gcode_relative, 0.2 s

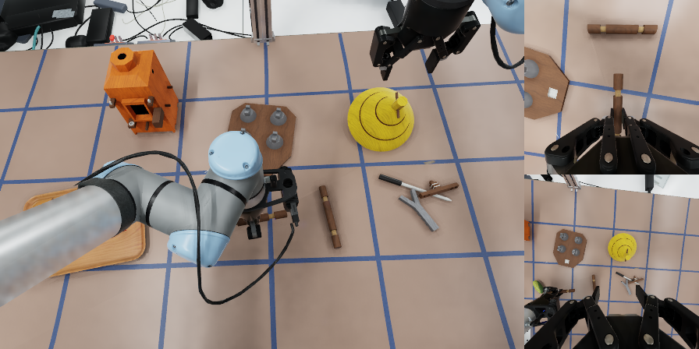R 556 -248 348, 6 -4 -100, 8 -100 5, 72. L 398 35 65, 0 0 -100, -99 -14 0, 18. Camera 166 -19 798, 42 4 -91, -3 -100 -5

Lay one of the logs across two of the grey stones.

T1 G91 G1 X-5.5 Y3.2 Z-10.5 A0.1 B0.1 C0.0 S50.2
T2 G91 G1 X9.0 Y6.2 Z0.5 A0.0 B0.0 C0.0 S0.0
